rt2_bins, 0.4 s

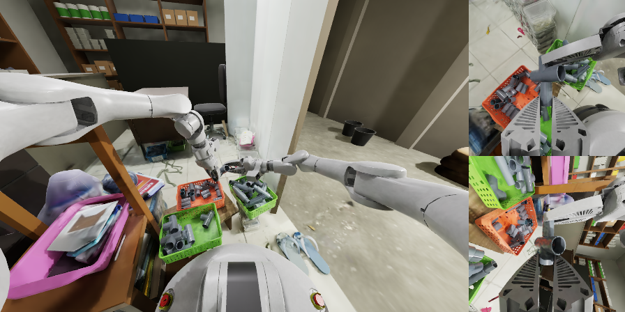R 663 64 277, 35 89 -29, 0 31 95, 36. L 580 123 271, 21 -17 -96, -50 -86 4, 28. Base. Camera 40 23 758, 84 0 -54, 0 -100 0

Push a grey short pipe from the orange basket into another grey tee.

0 128 128 128 128 128 128 255 136 124 128 129 129 127 255 128 128 128
